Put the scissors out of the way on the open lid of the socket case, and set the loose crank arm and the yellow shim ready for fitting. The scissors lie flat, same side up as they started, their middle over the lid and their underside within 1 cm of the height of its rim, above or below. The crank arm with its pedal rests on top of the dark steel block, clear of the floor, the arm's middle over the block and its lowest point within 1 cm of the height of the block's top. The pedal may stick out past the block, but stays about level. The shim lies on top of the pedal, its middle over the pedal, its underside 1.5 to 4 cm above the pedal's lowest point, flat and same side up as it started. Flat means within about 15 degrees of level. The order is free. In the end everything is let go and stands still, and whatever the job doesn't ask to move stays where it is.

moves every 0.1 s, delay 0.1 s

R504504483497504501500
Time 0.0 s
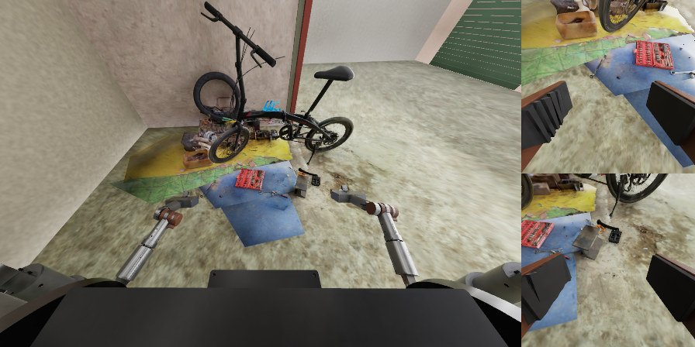C548 R617691381499565576600501501072e623648247 L388697374500568573600498502072e385648242 E500548

R506510464494507503500
R509514447491510505500
R512516436490513506500
R514517431489514506500
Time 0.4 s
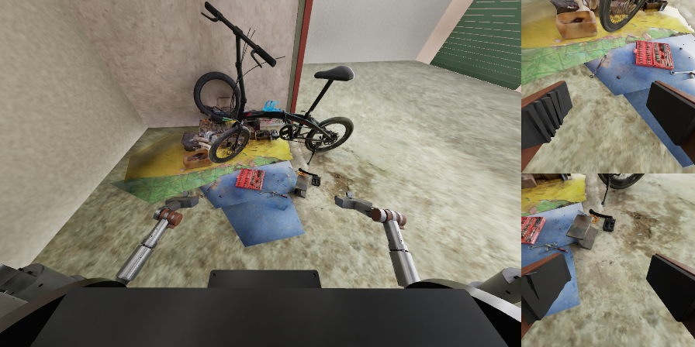C548 R622694366505572569599504488072e618649238 L388698374500568573600498502072e385648243 E500548

R514517430488514506500
R514516430489514505500
R513517429489514505500
R513517429489515506500
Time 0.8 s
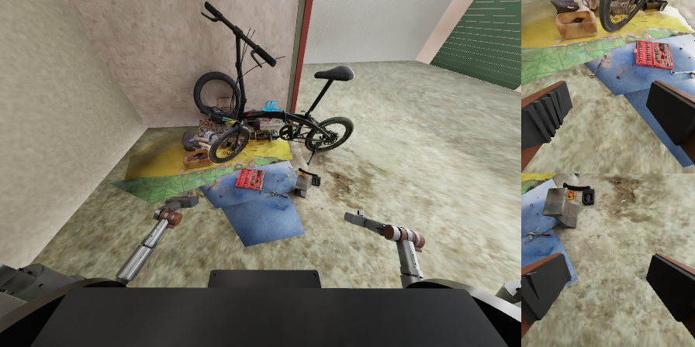C548 R629700338513583555594508467072e611646220 L388698374500568573600498502072e385648243 E500548

R514516429489515506500
R514516429488514506500
R514516430488514506500
R514516430489514506500
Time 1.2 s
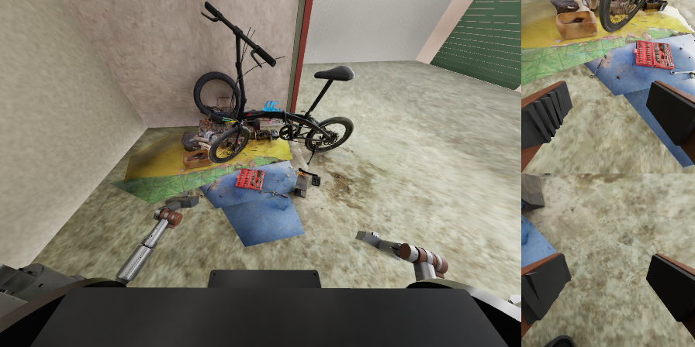C548 R637706308516591537584507446072e606641206 L388698374500568573600498502072e385648243 E500548

R513516429489515506500
R513515431489514505500
R513514433489513505500e510482471
R511512442491512505500e515483474
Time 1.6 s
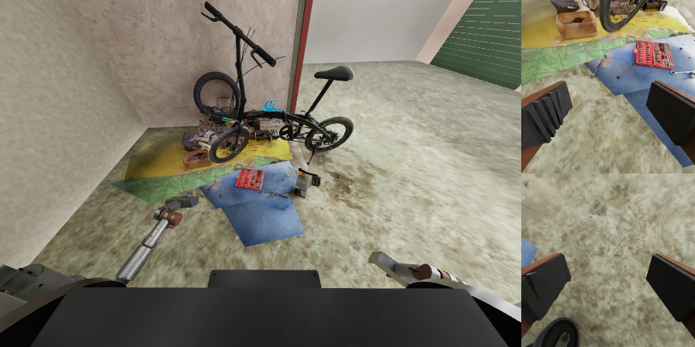C548 R643712280515597520571503429072e604635194 L388698374500568573600498502072e385648243 E500548

R510510451492510504500
R503506473496506503500
R499502492
R497501499
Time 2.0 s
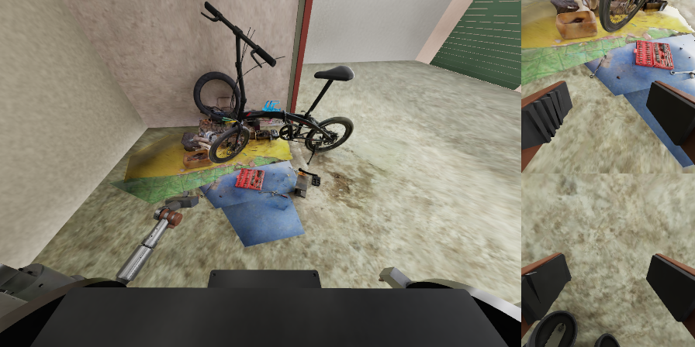C548 R647715264513599509562499422072e607630188 L388698374500568573600498502072e385648243 E500548

R497501499
R497501499
R497501499
R498501499
hold
B505499504
B510498509
B514496512
B518495515
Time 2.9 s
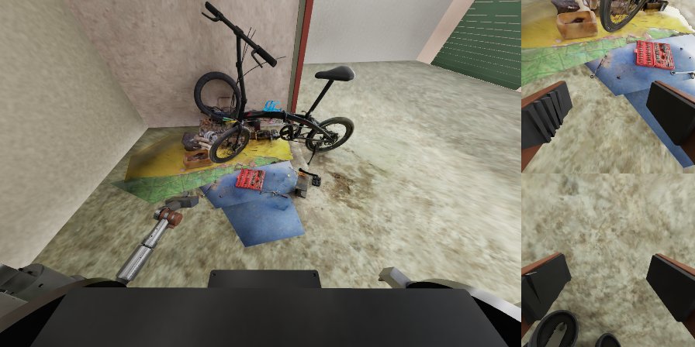C548 R647715266512599510562500422072e607630188 L387698374499568573600498502072e385648243 E500548

B519494516
B519494516
B519494516
B519494516
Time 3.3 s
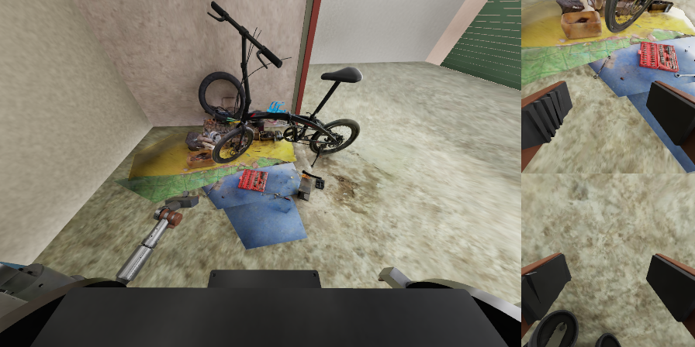C548 R645715265513599509561500421072e604630189 L387698378501568573600498501072e382649247 E500548

B519495516
B519495516
B519495516
B519494517
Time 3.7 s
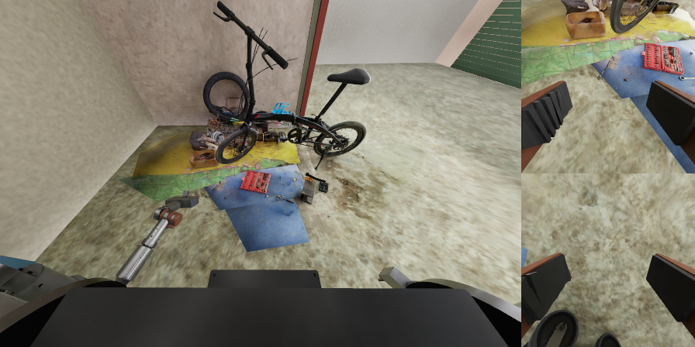C549 R645715265513599509561500421072e604630188 L386697376500568573600498501072e382648245 E500548

B519494517
B519494517
B519494517
B519494516
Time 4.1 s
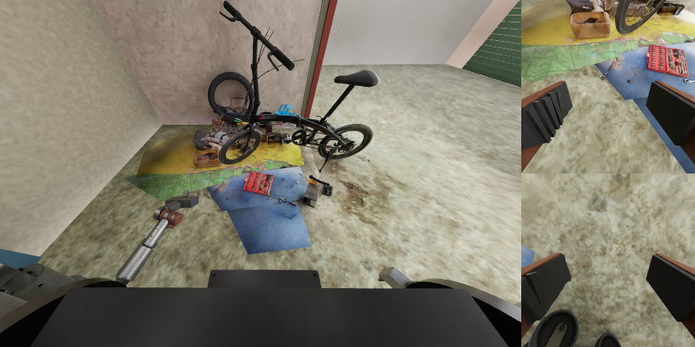C549 R645716265512599510561500421072e605631188 L386699376500568573600498502072e383649244 E500548

B519494516
B518494516
B518494517
B518494517
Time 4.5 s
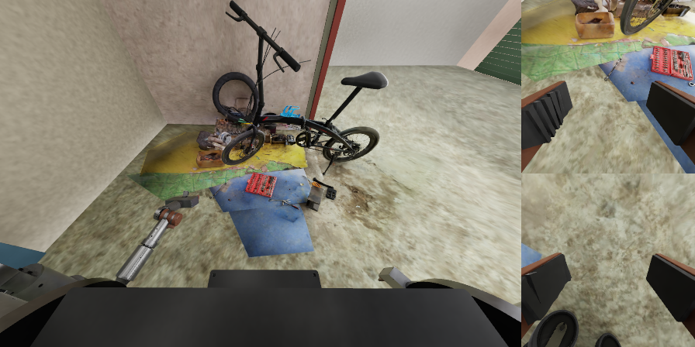C549 R646716265513599509561500421072e605631188 L388699377500568573600498501072e383649245 E500548

B519494517
B519494517
B519494516
B519494516
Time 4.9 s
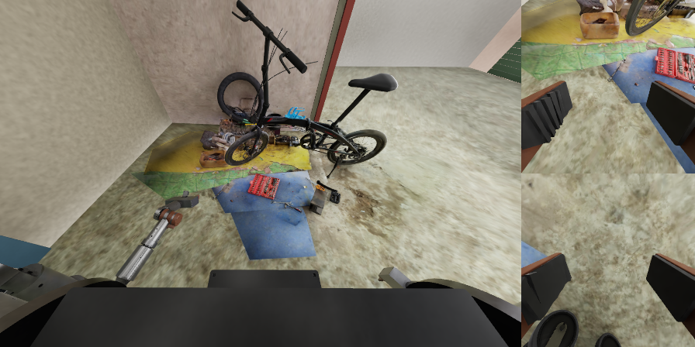C549 R641715264513599509561500421072e601630187 L383698376500568573600498501072e379649244 E500548

B519494516
B519494516
B519494517
B519494517
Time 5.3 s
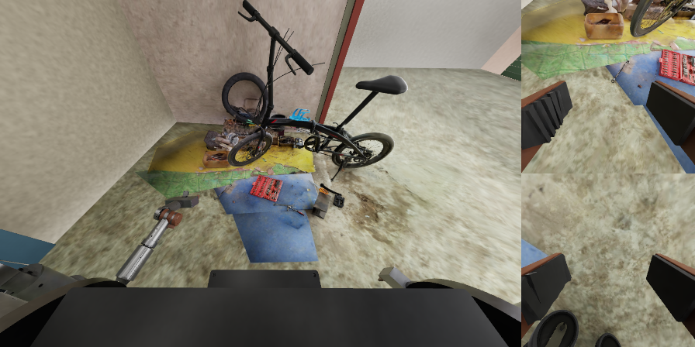C549 R643715264513599509561500420072e602630188 L386697377501568573600498501072e381648246 E500548

B519494517
B518494517
B518494516
B518494516
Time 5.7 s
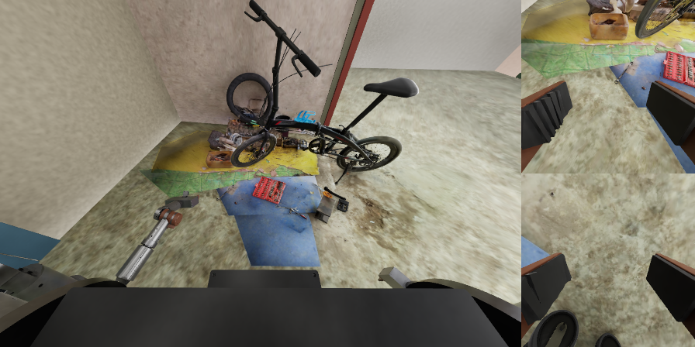C548 R642714268513599509561500421072e601629191 L384697380500568573600498501072e379648248 E500548

B519494516
B519494516
B519494517
B519494517
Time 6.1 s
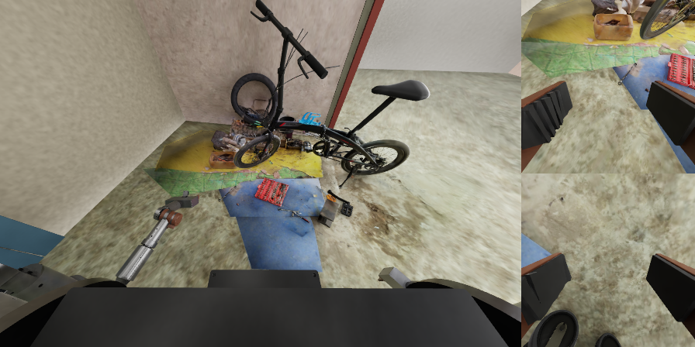C548 R647713270512599510562500422072e607628193 L387695378499568573600498503072e384646247 E500548

B518494517
B518494517
B518494516
B519494516
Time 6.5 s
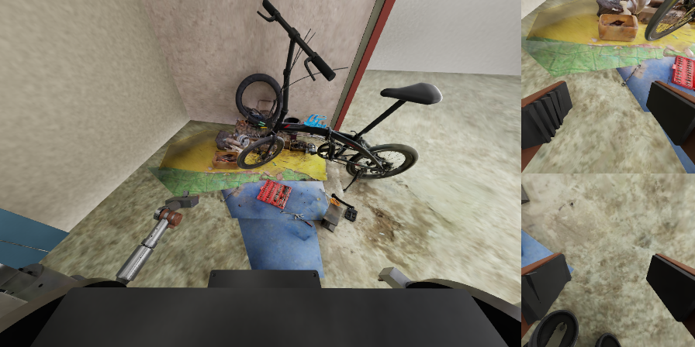C549 R647718267513599509561500421072e607633190 L389700379500568573600498501072e385651247 E500548

B519494516
B519494517
B519494517
B519495517
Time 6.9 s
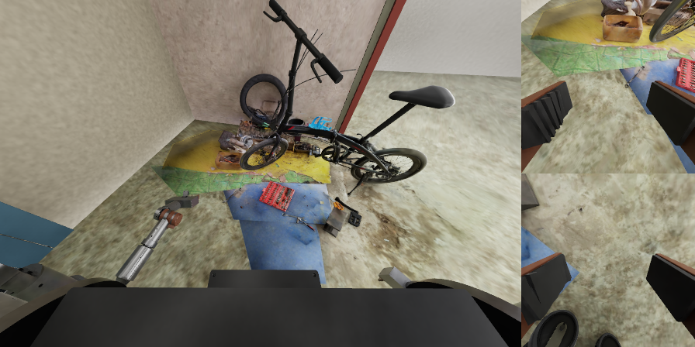C548 R646715267513599509560500420072e604630190 L390697382501568573600498500072e383648251 E500548

B519495516
B519495516
B519495516
B519496517
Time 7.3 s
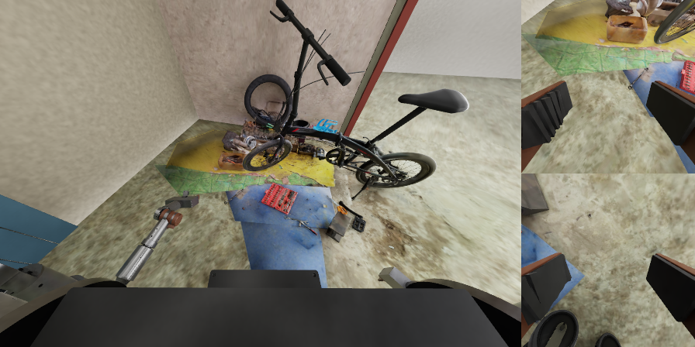C548 R646716265513599509561500421072e605631188 L388698378501568573600498501072e383649246 E500548

B519496517
B519497517
B519496516
B519496517
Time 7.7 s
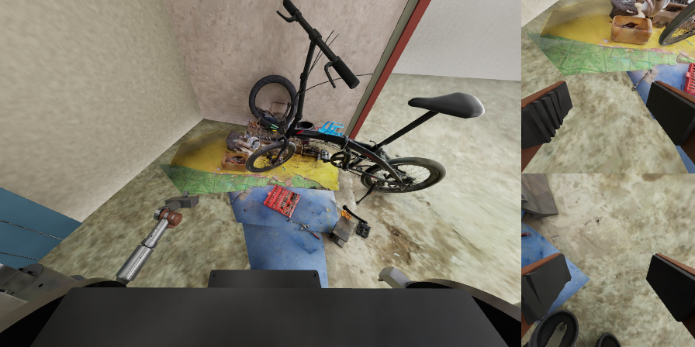C549 R644717264513599509561500420072e603632187 L387700377501568573600498501072e382651245 E500548

B519496516
B519496517
B520497517
B520497517
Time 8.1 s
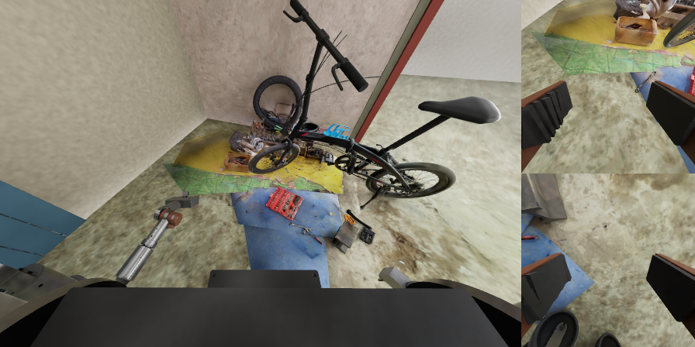C549 R648714267513599509561500421072e608629190 L390696378500568573600498501072e386647247 E500548

B520497517
B520496517
B519496516
B519496516
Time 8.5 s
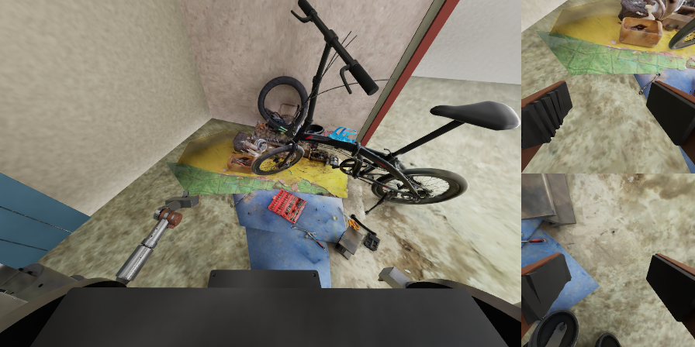C549 R644714261513599509558500419072e601629185 L389697380503568573600498498072e381647249 E500548

B519496516
B519496516
B519496517
B520496517
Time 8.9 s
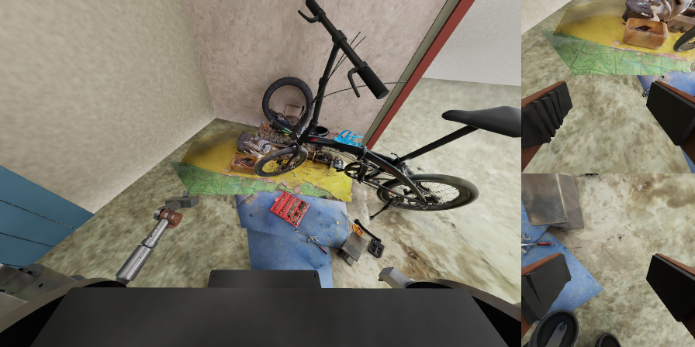C548 R643715264513599509560500420072e602630188 L386697378501568573600498500072e381648247 E500548

B520496517
B520496517
B520496516
B519496516
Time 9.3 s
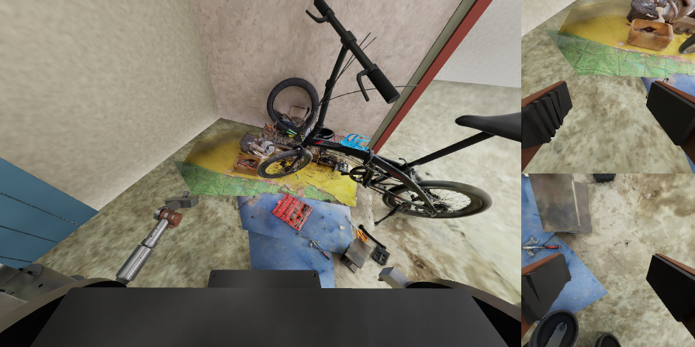C549 R644716265513599509561500421072e604631188 L386698376500568573600498501072e382649244 E500548

B519496516
B519496516
B519497517
B520497517
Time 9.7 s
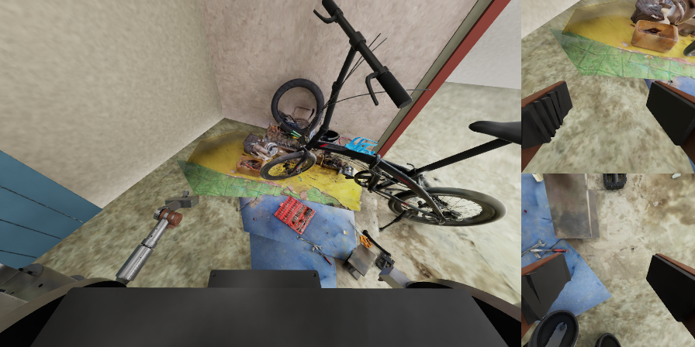C549 R643720267513599509561500420072e602635190 L385703380501568573600498501072e380654249 E500548

B520496517
B520496517
B520496517
B519496516
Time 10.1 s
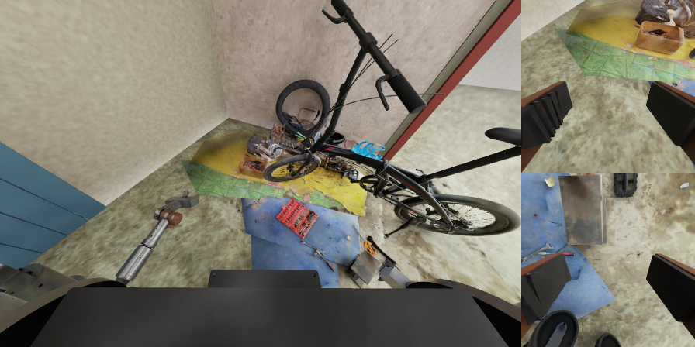C548 R650715269513599509561500421072e609630192 L391698381500568573600498501072e387649249 E500548

B519496516
B519496516
B519496517
B520496517
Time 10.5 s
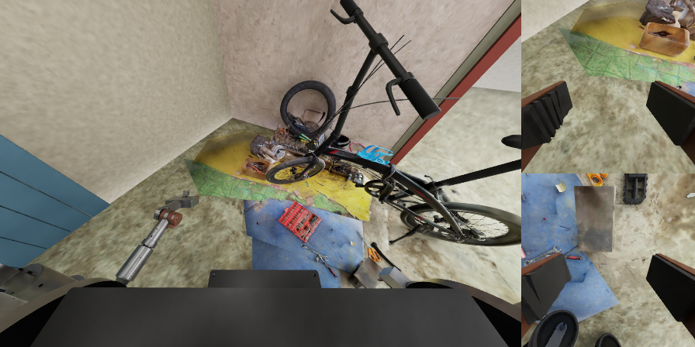C548 R643716269513599509561500421072e603631192 L385698380500568573600498501072e381649249 E500548

B520496517
B520496517
B520496516
B519496516
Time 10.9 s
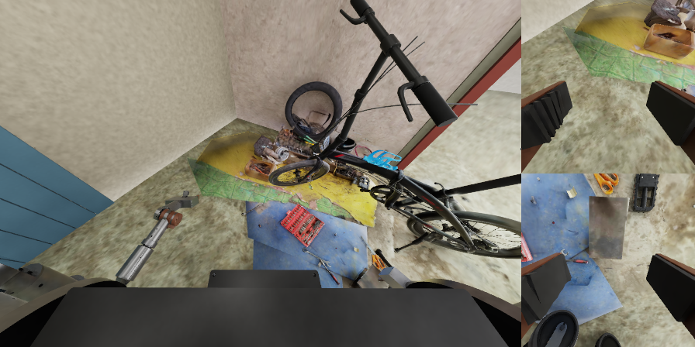C548 R646711264513599509561500420072e605626187 L388694377501568573600498501072e383644246 E500548

B519496516
B519496516
B519496517
B520496517
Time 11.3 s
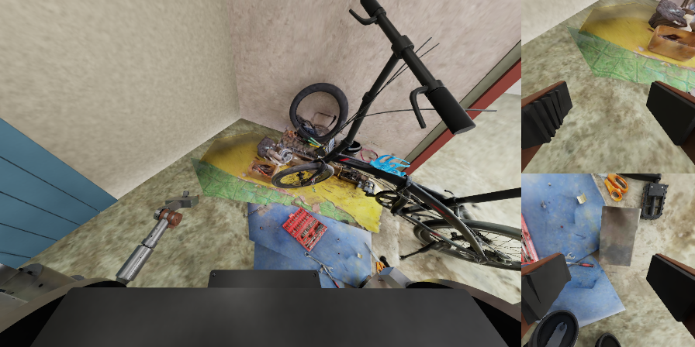C549 R644714267512599509561500421072e604629190 L385697378500568573600498502072e382648246 E500548

B520496517
B520496517
B520496516
B519496516
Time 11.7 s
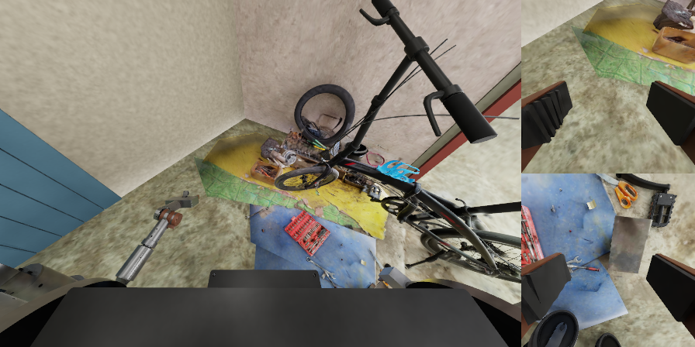C548 R644711267513599509561500421072e603626191 L387694380501568573600498501072e382645249 E500548

B519496516
B519496516
B519496517
B520496517
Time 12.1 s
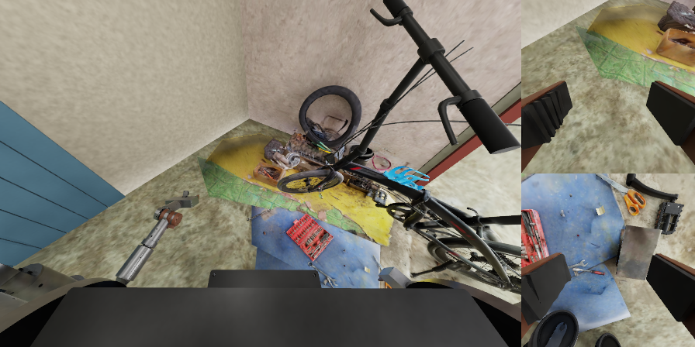C549 R646716261513599509560500420072e604631184 L388698375501568573600498500072e383649243 E500548

B515497512
B510498508
B506499504
hold
